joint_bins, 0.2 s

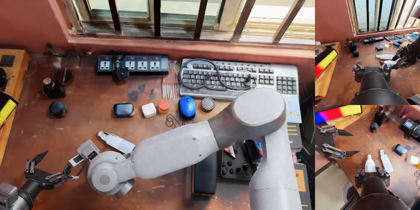R joints -157 -91 105 108 143 -23 64, 279 196 64, 20 25 -95, 77 -64 0, 51. L joints 121 -70 -71 -137 -28 30 28, 298 322 113, 78 -24 -58, -28 -96 2, 90. Camera 124 6 989, 39 2 -92, 6 -100 0

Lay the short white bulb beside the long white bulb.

127 127 123 126 125 130 124 108 128 128 128 128 128 128 128 255
